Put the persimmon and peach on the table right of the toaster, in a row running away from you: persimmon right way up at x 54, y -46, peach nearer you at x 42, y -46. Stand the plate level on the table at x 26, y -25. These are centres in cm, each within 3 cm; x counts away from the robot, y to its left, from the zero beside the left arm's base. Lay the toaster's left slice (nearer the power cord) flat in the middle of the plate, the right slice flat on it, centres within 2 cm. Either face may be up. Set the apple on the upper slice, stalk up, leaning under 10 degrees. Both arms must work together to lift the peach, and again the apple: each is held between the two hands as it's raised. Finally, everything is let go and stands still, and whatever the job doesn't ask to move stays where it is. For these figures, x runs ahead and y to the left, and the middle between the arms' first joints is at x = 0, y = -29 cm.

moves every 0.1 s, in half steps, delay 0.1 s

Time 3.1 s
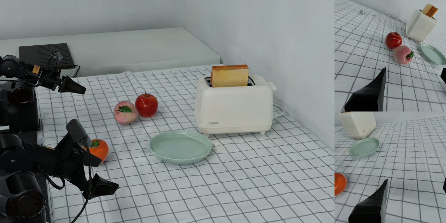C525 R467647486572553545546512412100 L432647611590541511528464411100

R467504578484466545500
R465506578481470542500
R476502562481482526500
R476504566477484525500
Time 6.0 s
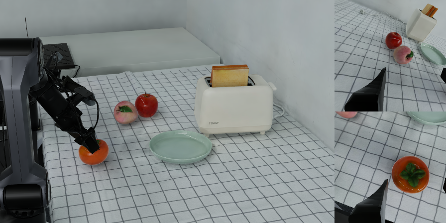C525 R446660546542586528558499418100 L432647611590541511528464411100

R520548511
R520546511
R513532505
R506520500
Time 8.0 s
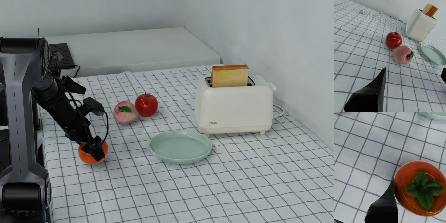C525 R450666548539587529559500419076 L432647611590541511528464411100

R503434505
R501458504
R501478504
R500482506
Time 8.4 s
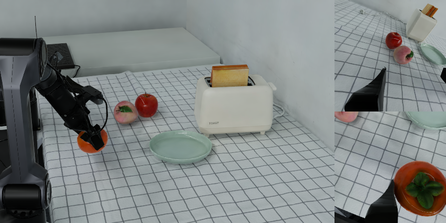C525 R450658547539587529559500419076 L432647611590541511528464411100

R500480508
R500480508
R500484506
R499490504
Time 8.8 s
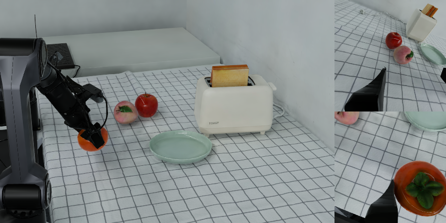C525 R450657548540587529558500419077 L432647611590541511528464411100

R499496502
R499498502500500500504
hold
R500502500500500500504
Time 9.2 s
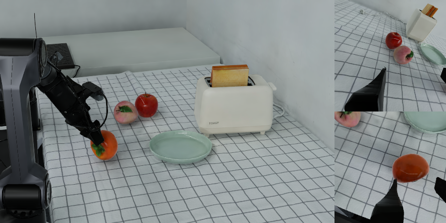C525 R451656548540587529558501419067 L432647611590541511528464411100

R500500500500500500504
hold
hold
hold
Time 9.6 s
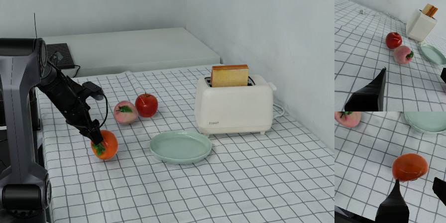C525 R451656548540587529558501419061 L432647611590541511528464411100

hold
R493484494495490495515
R487470488492478492515
R488472491482454483510
R491484494474434474500
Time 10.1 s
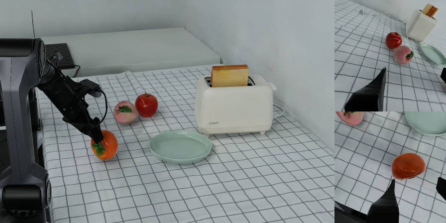C525 R450653547541586530564496423075 L432647611590541511528464411100

R497496497467422469500
R497502495464416466500
R499504496464414464505
R499504496465414462505
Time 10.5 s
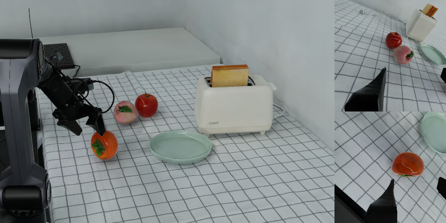C525 R449651546542585531587473458078 L432647611590541511528464411100

R498504499466414462500
R498504501466414462500
R496504501466414462500
R496504501466414462500
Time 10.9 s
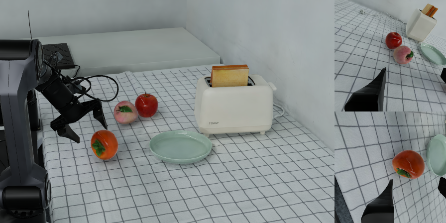C525 R450652545543584534587452508081 L432647611590541511528464411100

R496504501466414462506
R496504501467414460506
R498502501467414460505
R498504501467416460500
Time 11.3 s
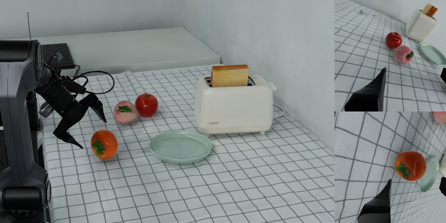C525 R450652544543582538561442555087 L432647611590541511528464411100

R496504501467416458500
R498504499466418458500
R501504498466418458505
R500504500466418456505
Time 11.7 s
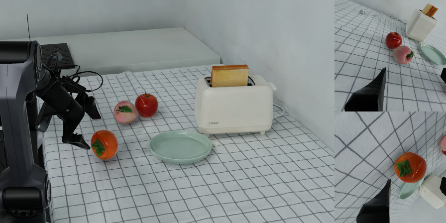C525 R450652544543580542515448584090 L432647611590541511528464411100

R501504498468418456505
R501504498468420456500
R501504498468420456500
R499506498467420454500
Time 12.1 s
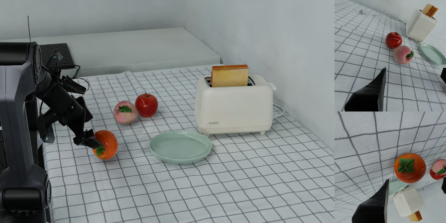C525 R450651543542578546464468588095 L432647611590541511528464411100

R499506498469422455505
R499506498469424455505
R498506499479448470500
R498506499490472485500
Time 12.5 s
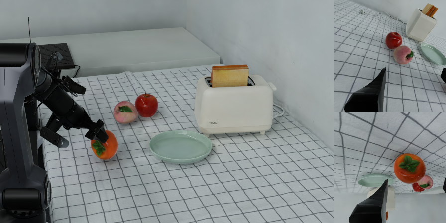C525 R451651543540577549426496567099 L432647611590541511528464411100

R498506499497490497500
R499506498
R499506498
R498506499
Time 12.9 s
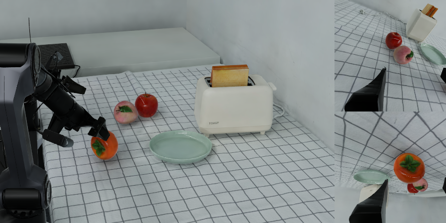C525 R451651543540577550421501562099 L432647611590541511528464411100

R498506499
R499506498
R499504498
hold
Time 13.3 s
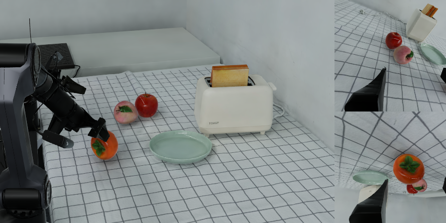C525 R451651543539577550421500561099 L432647611590541511528464411100

hold
hold
R509516513
R516532525
R521548537
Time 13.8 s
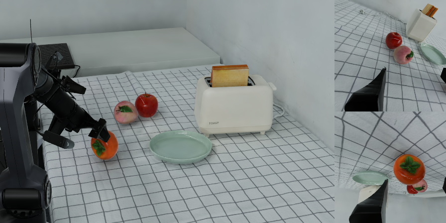C525 R452653544539577550421500561099 L432647611590541511528464411100

R524554542
R524548542
R522540541
R521534539
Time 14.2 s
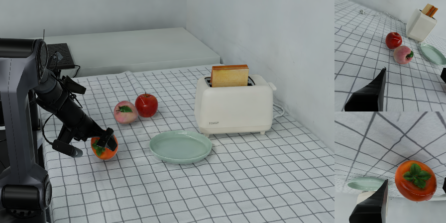C525 R455662548539578549421501561099 L432647611590541511528464411100

R519532536
R514518526
R508508519
R503500513502500499494
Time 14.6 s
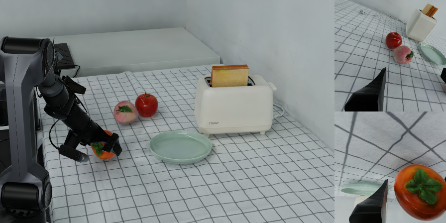C525 R458667552538578550421500561099 L432647611590541511528464411100

R501498511502500499494
R502498509502500499488
R502498509502500499488
R500498506501500498488
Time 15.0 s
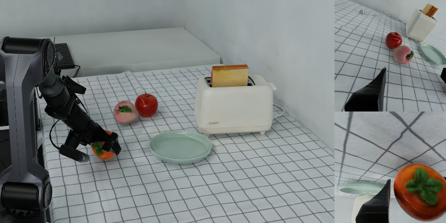C525 R458667553538577551421500561087 L432647611590541511528464411100

R501500504500500500488
R501500502500500500488
R500500500500502500488
R500500500500502500488
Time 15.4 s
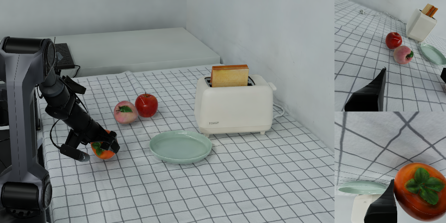C525 R458667554539577551421499561077 L432647611590541511528464411100

R501500498500502500488
R502500499500502500494
R502500499500502500494
R501474498500500500494
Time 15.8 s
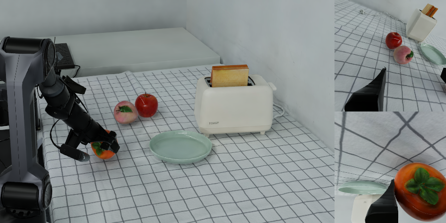C525 R458667554539577551421499561076 L432647611590541511528464411100

R501450498500500500504
R501428498
R502418499
R502444499
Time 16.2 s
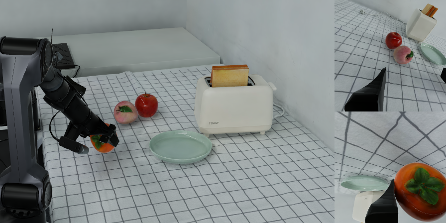C525 R458660554538577551421499562076 L432647611590541511528464411100

R501470498
R501486498
R501488498
R502488501
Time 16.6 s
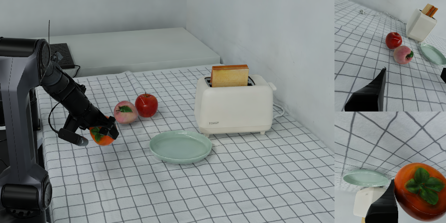C525 R458656554538578550421499561076 L432647611590541511528464411100

R502488501
R502492501
R500494500
hold
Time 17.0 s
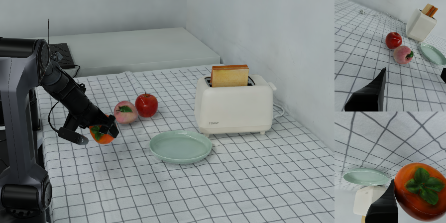C525 R458655554538577551421499561076 L432647611590541511528464411100

hold
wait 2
R522502495508524510500
R546502489515546521500
R564502484523566529500
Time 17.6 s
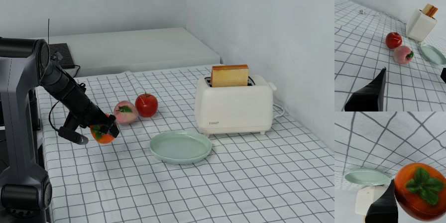C525 R459654553539577550424496565076 L432647611590541511528464411100

R571506481527572532500
R572510479528576534500
R572512479528576534500
R571512481531576533500
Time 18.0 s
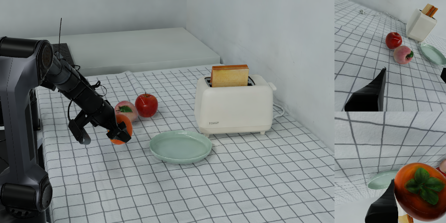C525 R471654550546577545458474587076 L432647611590541511528464411100

R571512481533576531500
R572512479533576531500
R572510479534574529500
R571510481536574528500
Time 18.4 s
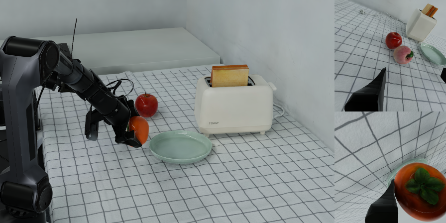C525 R482654547551577538502455589076 L432647611590541511528464411100

R571510481538574529500
R571512481538574529500
R571512481538574527500
R571512481541576525500
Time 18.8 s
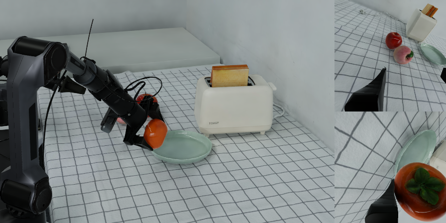C525 R494655544555577532543441569076 L432647611590541511528464411100

R572510479541576523500
R572510479543574524500
R573510480544574522500
R573510480546574520500
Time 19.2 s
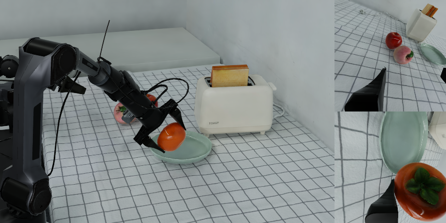C525 R506655542558577526571437530076 L432647611590541511528464411100

R571510481546572520500
R572510479547572518500
R573510480549572517500
R573510480549572517500
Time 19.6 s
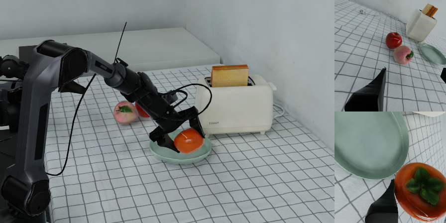C525 R518656539560577521580442483076 L432647611590541511528464411100

R575510481550572515500
R575508482552570514500
R573508480552570514500
R573508480555568512500
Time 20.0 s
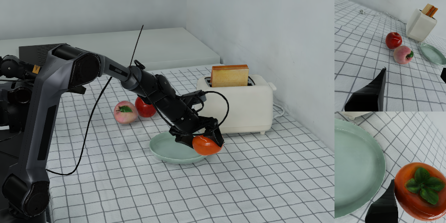C525 R530656536562576517567459439076 L432647611590541511528464411100

R575508481555568510500
R575510481555568510500
R577512483558568509500
R564534484550558507500
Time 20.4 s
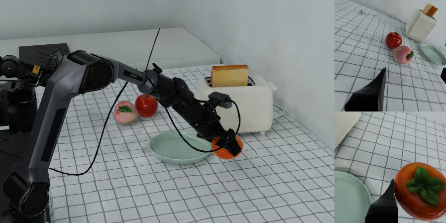C525 R543657533565575514538484409076 L432647611590541511528464411100

R554554485542548505500
R535562495526528503500
R520558503515510500500
R511534507506500500500
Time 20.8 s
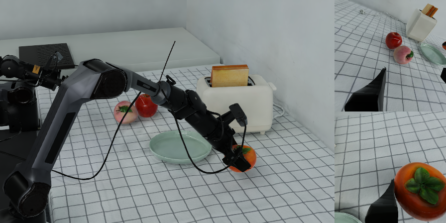C525 R551664530566574511512504401076 L432647611590541511528464411100

R504516507
R501510502
R501510502
R501510502
R501508502
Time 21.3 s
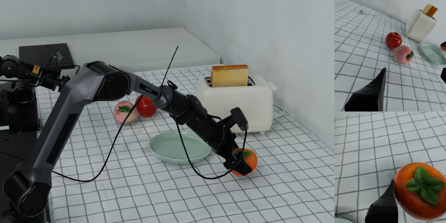C525 R552666530567573512512505401076 L432647611590541511528464411100

R501508502
R500506500
R500504500
hold
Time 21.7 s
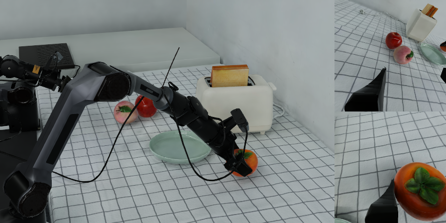C525 R552667531567573513512506401076 L432647611590541511528464411100

hold
R498502499500500500524 L505504503505504522500
R498502499500500500524 L509508506510508542500
R498502499500500500514 L516508510517514554491
